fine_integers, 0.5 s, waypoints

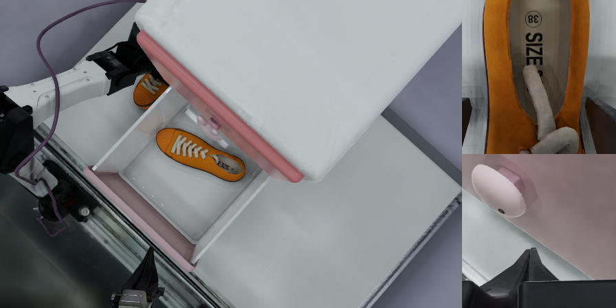R 103 0 187, 78 61 -17, 62 -79 1, 0. L 475 332 32, 63 2 -78, 4 -100 0, 86. Camera 364 -12 870, 4 4 -100, 68 -74 0
10339,-30,18744,-20127,-7063,-17002,0,47483,33227,3239,-29530,-553,-10479,8640

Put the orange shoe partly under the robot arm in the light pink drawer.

10329,-28,18718,-20128,-7073,-16999,0,47315,33141,2911,-29568,-457,-10357,8262
